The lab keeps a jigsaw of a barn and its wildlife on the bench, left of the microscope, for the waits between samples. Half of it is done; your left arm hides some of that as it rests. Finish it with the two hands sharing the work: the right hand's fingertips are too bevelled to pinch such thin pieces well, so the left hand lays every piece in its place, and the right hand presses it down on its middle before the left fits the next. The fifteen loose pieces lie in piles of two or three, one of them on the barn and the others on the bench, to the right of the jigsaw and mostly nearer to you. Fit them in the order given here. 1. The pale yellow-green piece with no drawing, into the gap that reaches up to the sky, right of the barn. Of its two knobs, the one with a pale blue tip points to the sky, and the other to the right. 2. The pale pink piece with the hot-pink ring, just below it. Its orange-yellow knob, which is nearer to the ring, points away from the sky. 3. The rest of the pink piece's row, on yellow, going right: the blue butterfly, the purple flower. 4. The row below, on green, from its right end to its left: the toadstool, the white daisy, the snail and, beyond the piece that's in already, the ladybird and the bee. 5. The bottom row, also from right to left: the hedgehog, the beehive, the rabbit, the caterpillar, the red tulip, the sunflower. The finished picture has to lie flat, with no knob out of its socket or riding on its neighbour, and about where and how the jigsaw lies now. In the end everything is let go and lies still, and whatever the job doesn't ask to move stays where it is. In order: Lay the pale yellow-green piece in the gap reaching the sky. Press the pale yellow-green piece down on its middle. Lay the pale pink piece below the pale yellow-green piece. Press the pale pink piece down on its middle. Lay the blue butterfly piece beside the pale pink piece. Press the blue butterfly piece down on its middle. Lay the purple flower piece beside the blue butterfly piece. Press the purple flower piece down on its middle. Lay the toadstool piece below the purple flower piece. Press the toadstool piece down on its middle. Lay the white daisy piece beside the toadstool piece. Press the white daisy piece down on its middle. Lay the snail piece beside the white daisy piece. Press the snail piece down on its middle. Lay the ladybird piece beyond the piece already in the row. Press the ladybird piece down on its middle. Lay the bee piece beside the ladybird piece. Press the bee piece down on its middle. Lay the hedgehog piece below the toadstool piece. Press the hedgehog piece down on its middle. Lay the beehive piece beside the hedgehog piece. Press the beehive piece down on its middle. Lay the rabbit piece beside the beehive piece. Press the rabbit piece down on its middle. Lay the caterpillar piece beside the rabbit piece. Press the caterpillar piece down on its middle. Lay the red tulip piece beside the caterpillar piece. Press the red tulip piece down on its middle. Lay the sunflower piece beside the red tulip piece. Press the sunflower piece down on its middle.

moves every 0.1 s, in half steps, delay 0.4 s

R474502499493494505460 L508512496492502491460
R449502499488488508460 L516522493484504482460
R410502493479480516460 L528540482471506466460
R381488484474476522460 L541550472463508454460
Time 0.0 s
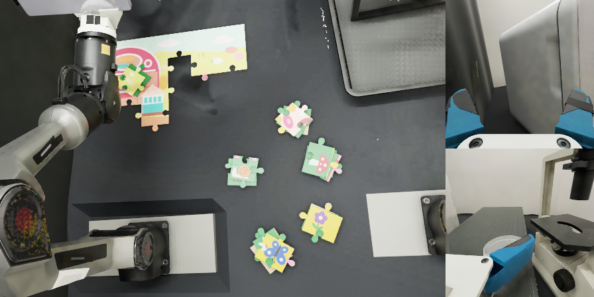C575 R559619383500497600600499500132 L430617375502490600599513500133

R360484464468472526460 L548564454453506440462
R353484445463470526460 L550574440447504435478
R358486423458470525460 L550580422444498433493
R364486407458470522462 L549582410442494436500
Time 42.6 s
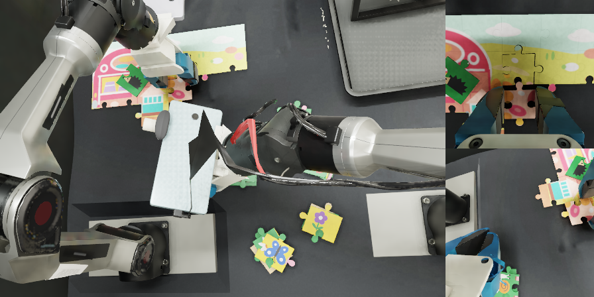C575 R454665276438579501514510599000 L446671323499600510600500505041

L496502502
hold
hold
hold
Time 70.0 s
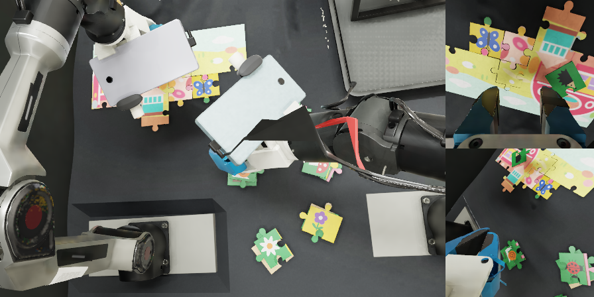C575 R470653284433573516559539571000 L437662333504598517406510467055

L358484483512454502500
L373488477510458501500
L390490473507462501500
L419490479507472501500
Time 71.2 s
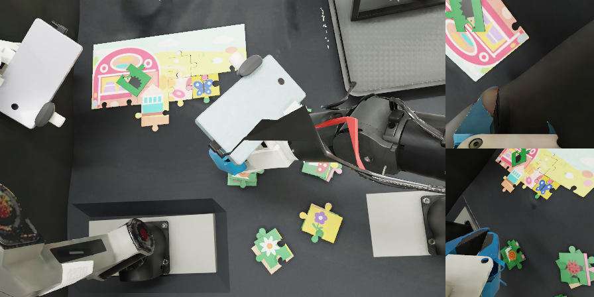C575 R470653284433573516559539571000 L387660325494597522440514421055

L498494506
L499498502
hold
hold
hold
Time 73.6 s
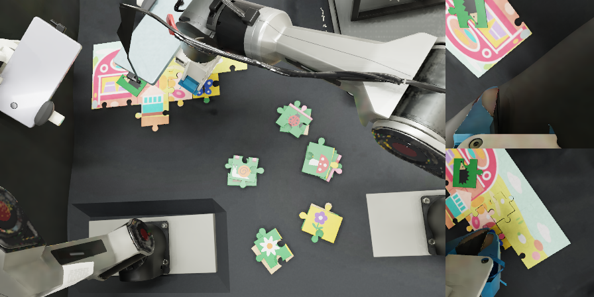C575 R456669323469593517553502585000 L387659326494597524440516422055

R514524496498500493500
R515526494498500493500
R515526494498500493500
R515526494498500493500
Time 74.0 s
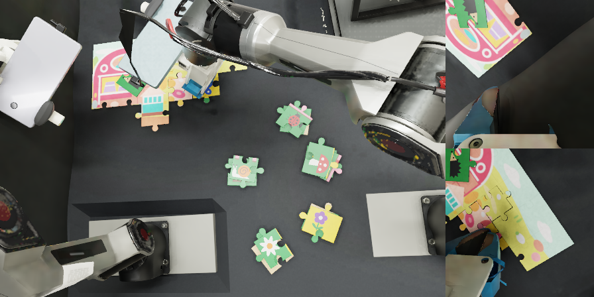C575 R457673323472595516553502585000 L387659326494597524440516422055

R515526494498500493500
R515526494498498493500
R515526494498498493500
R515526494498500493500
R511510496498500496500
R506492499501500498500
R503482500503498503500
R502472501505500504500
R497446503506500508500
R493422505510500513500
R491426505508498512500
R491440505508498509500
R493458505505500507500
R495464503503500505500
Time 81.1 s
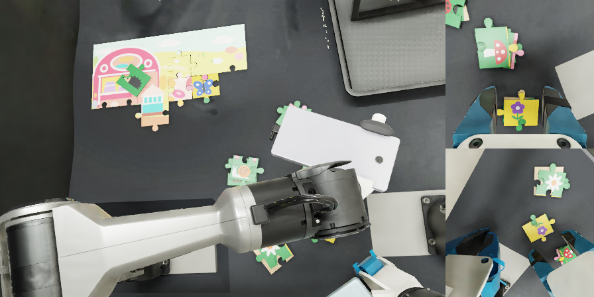C575 R525665236484598507439485578000 L513669264510599509593494464062

L494504495
L497502497
hold
hold
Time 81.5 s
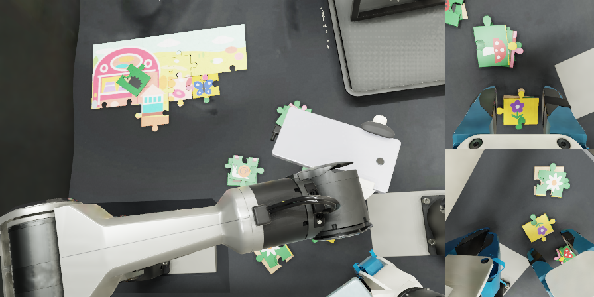C575 R525665236484598507439485578000 L512669263509599509593495463062

hold
L499502494
L499504492497502503500
L499508489496504505500
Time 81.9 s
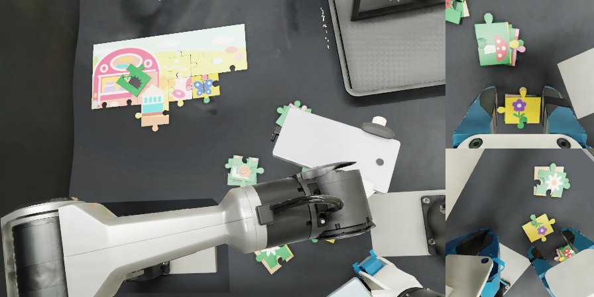C575 R525665236484598507439485578000 L512670263508599508593496463062

L499512489495504506500
L499512489496504505500
L501512490496504505500
L502508491
L501506493497502503500
L499504494
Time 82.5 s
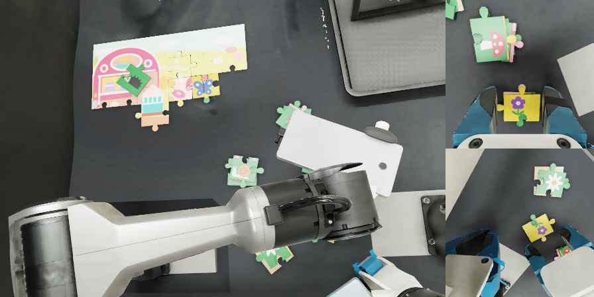C575 R525665236484598507439485578000 L512671261505600506592497462062

L500504497
hold
L498502499
hold
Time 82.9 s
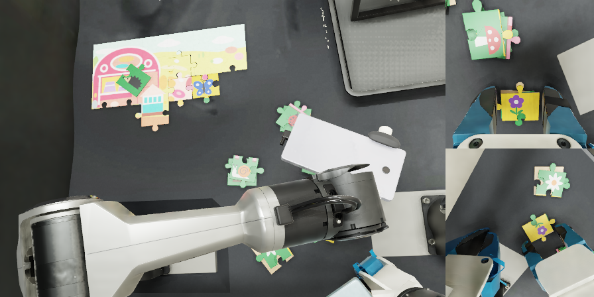C575 R525665236484598507439485578000 L512673260504600504592498460062

hold
L500500500499500502484
L500500500500500503484
L500500500500500503491
L500500500500500500495
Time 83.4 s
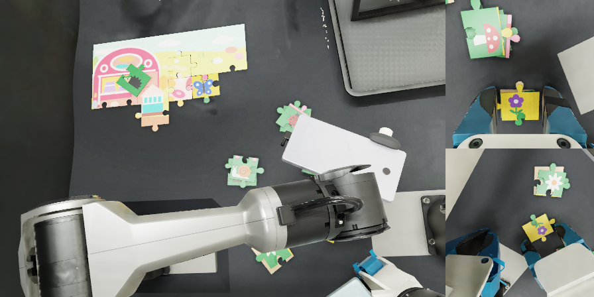C575 R525665236484598507439485578000 L512673259503600504592499460062

L499500502500500500495
L499500502500500500495
L500498503501500498505
L502494501
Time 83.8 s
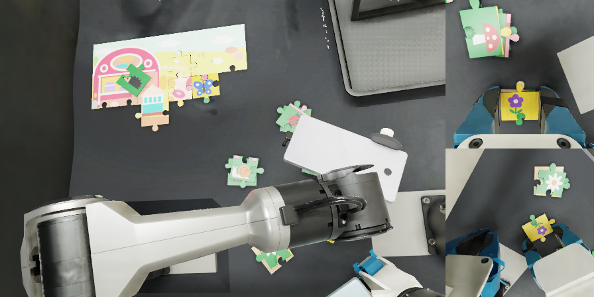C575 R525665236484598507439485578000 L512673259502600504592499460052

L504484501502500494500
L507472501502500491500
L509458511503498484500
L510448519504494483500
L507452532503490484500
L503460547503486487500
L502472548503486490500
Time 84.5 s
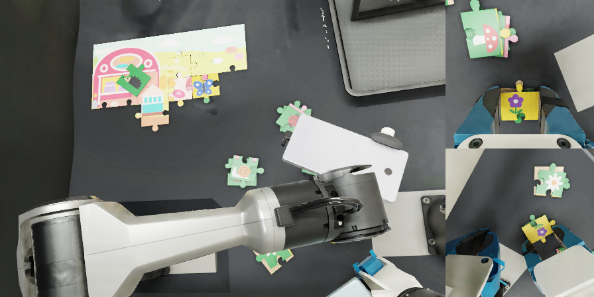C575 R525665236484598507439485578000 L513671259505600504591497460051

L501478543502486491500
L503484528502492494500
L502488517503494497500
L502490510
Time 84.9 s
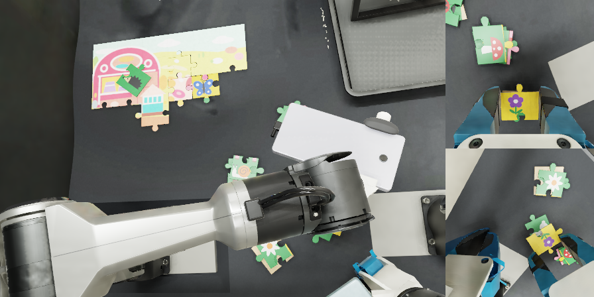C575 R525665236484598507439485578000 L513665263512599506593491464051

L502490510
L501490508
L502490510
L501492508
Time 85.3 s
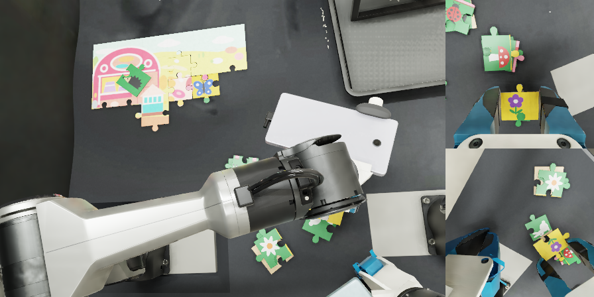C575 R525665236484598507439485578000 L513663266513599507594490467051

L501494506
L499498504
hold
hold
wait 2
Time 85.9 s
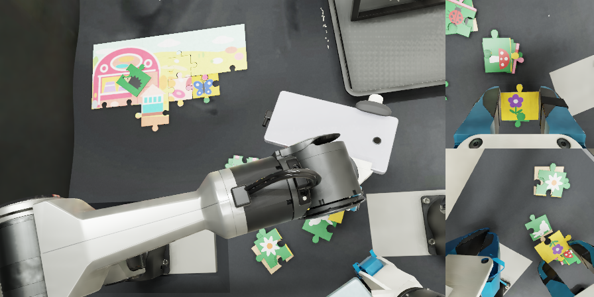C575 R525665236484598507439485578000 L513662267514599508594490468051

R493506484488508498500 L496494523501498498500
R486514470478518495500 L491488545504494495500
R457516451461532496500 L478486586507488495500
R430516434446542502500 L466486615509486495500
R389506446442554514500 L451494634510484498500
R359496466444560524500 L444496636511484499500
R344484506453564531500 L434502630510484501500
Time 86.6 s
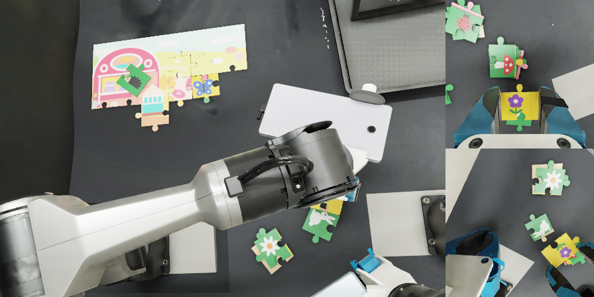C575 R524666235486599503444490582000 L512661272514599509595489472051

R340476536462564536500 L427504624509484502500
R353474570472564537500 L417508618507484504500
R363472592481564536500 L408510613507484504500
R383472616487562534500 L402516605505484507500
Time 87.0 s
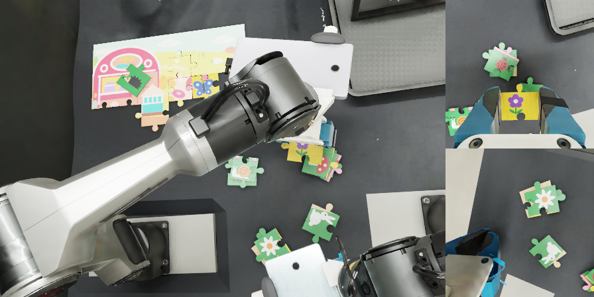C575 R509668229478595480471514595000 L503659293514598515598489483051

R395474632493560530500 L395522600504484508500
R415476645497560529500 L411528579501486508500
R430476653501560527500 L428528562498490506500
R452478645503554521500 L460532539493496505500
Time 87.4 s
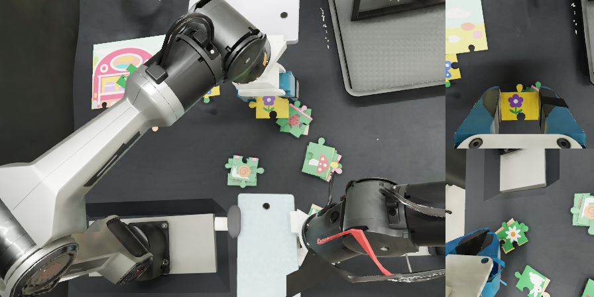C575 R487666240454586478502526596000 L489659312511597520599490494051

R465482635506548518500 L485536524489500504500
R480486605504536514500 L501534511487502503500
R487486581504528511500 L504532501487502503500
R493488549504518508500 L504526495489502501500
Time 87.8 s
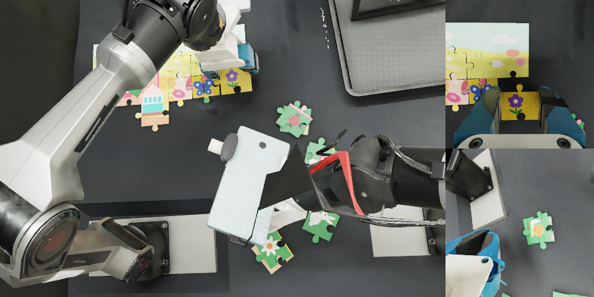C575 R475663261438578494529530591000 L473663324505598520600494505051

R494492529503510505500 L505520494489502501500
R496494517502506504500 L505516494492502501500
R496492515500506503500 L507512495494502501500
R494492513500506503500 L505510494
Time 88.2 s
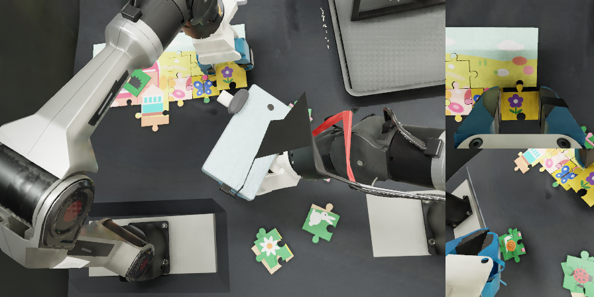C575 R472662276434575506543531585000 L471667327502599516600497505051

R495492512500506503500 L507510495
R495492512 L507508495
R495492509 L507508495
R495494506 L507506495
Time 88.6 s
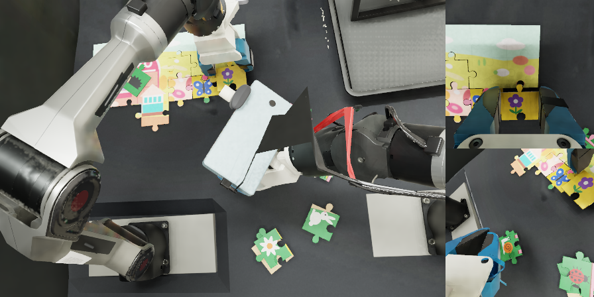C575 R472662278434574508544531584000 L471668327502599514600498506051

R497496503 L504504495
R497496500
R497496500
hold
